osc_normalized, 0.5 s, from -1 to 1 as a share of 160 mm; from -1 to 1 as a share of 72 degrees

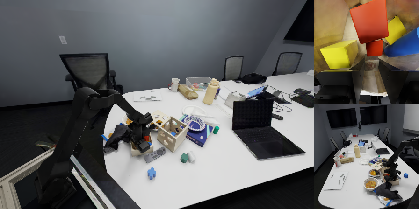R 349 -22 25, -5 1 -100, -25 -97 0, 26. Camera 88 -341 643, 67 46 -59, 59 -81 3

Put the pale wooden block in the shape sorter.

[-0.008, 0.003, 0.014, -0.004, 0.007, 0.000, 0.67]
